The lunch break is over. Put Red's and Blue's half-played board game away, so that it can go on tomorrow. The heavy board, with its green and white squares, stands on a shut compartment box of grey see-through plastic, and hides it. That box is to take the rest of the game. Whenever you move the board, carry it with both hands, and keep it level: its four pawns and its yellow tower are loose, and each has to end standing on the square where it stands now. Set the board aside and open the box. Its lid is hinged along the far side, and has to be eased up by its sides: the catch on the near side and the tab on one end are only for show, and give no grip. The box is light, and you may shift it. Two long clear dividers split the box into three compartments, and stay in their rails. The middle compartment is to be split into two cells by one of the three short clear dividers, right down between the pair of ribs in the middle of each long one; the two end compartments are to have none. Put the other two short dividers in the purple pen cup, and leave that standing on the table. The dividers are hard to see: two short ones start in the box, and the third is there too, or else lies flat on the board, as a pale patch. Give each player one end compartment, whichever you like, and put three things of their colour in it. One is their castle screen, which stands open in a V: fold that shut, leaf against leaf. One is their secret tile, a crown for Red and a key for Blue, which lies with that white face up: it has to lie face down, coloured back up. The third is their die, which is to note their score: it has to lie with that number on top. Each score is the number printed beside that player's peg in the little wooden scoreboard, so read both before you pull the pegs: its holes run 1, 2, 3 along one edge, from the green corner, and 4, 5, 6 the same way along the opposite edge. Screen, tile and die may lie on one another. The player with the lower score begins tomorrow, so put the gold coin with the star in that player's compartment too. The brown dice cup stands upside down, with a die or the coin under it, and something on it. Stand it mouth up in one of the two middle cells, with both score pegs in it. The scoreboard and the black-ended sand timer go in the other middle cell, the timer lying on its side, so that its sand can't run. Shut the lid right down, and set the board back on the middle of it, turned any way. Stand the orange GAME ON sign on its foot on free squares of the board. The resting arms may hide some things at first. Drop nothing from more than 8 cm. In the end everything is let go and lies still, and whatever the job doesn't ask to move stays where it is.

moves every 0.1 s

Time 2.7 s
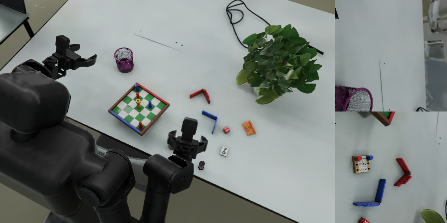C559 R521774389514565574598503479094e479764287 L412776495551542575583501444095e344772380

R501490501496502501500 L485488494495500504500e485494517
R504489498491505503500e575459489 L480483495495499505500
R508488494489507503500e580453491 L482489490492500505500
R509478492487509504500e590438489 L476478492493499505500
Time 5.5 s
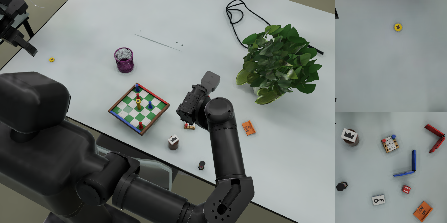C559 R527747384514597522585500448094e531693294 L359747468514597522585500447095e296701412

R501498499498501501500 L495497498498500501500
L496498499
hold
hold
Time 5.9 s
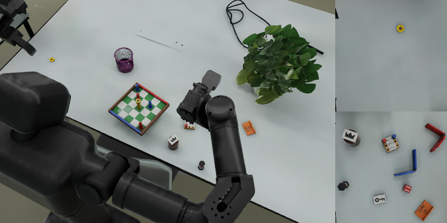C559 R527746384513597521585500447094e531692295 L358746467513597520585500447095e296702413

hold
hold
hold
R493505504499501500460 L514504495499500501460
R485509508498501501460 L528509491498501501460
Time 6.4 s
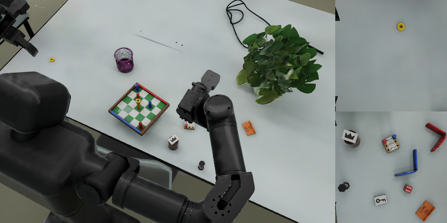C559 R526747385513597519584500446084e531690296 L361748466512597519585499447083e297702414

R481511510498500502460 L534511489499502502460
R488508507498500501460 L523506493500501501460
R488508506498501500465 L523506492499502501464
R484510509498501501475 L529509491498501502474
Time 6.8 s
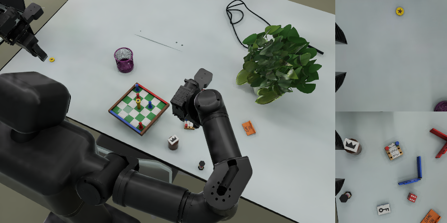C559 R520751389511598517583500445034e532685301 L372751463511598517584500446033e301703418

R481511510498500502486 L534511489498502502486
R488508506499501501495 L522506493499502501495
R488508506499501501500e498482513 L522507493
R484510510498501501500e497478519 L528509491499501502500
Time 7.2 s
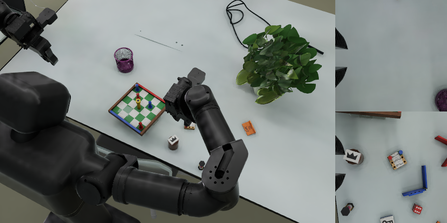C559 R514755392509598515583501444025e531679307 L383755460510598515584500445024e307703424

R484509510497501501500 L534511487498502502500e521498517
R487507506 L522507492
R488507508 L522507493499501501500
R484509510499501501500 L528509491498501502500
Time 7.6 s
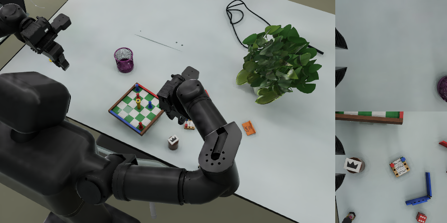C559 R508758396508599512582500443025e531674314 L394758456508599512583500444024e314703429

R481510510498500501500 L534511489497502502500e526496517
R487507508498500501500 L522507494e517492510
R487507508498500501500 L521507495
R485509511499501502500 L527509493499500501500
